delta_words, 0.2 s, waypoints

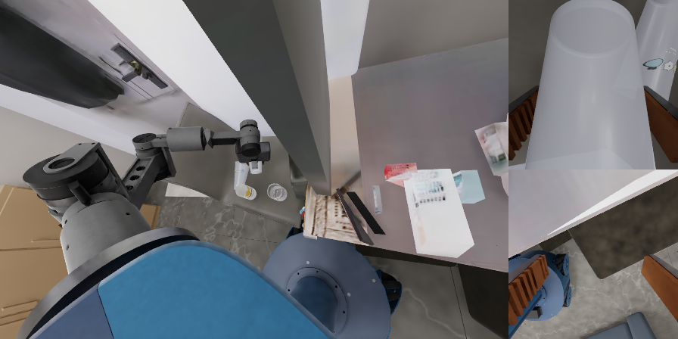R 527 337 -163, 7 99 10, 82 0 -57, 68. L -322 688 303, -36 93 -2, -93 -36 -5, 62. Base. Head 42 79. Camera 790, -41 85 34, 90 43 0

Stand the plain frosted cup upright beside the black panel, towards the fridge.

R right 0 L right 8 up 5 away 1 tipaway 2 cw 1 tipright 1 close 4 B500500500 E500500
